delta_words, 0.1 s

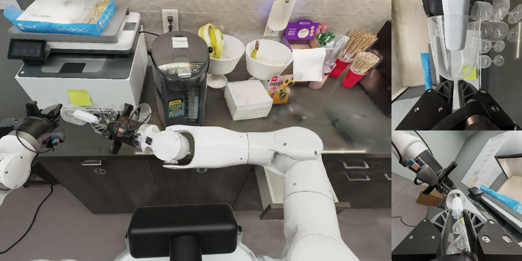R -283 506 427, -92 7 39, 29 -55 78, 14. L -407 509 469, 6 26 96, -3 96 -26, 7. Camera 756, 3 79 62, 100 -4 0

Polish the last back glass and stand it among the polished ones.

R down 2 tipaway 9 ccw 1 tipright 4 close 14 L right 6 up 1 near 10 tipaway 0 close 7
